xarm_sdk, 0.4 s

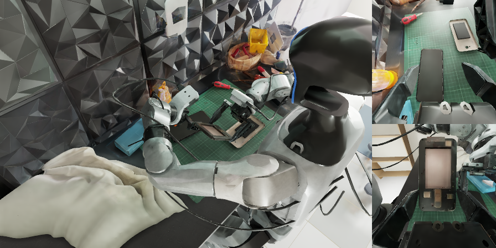R 198 2 104, 3 95 -31, 100 -4 -2, 74. L 307 6 70, -13 -74 -66, -99 16 1, 81. Camera -38 367 663, 45 -43 -78, -69 -73 0
right.set_servo_cartesian([198.1, 1.8, 104.1, -177.0, -71.8, 85.1])
right.set_gripper_position(768)
left.set_servo_cartesian([306.8, 5.6, 70.5, 179.2, -48.9, -98.7])
left.set_gripper_position(836)

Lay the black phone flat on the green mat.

right.set_servo_cartesian([194.2, 7.1, 84.1, -179.4, -60.8, 87.1])
right.set_gripper_position(629)
left.set_servo_cartesian([321.7, 2.4, 50.8, 178.9, -39.6, -98.6])
left.set_gripper_position(850)
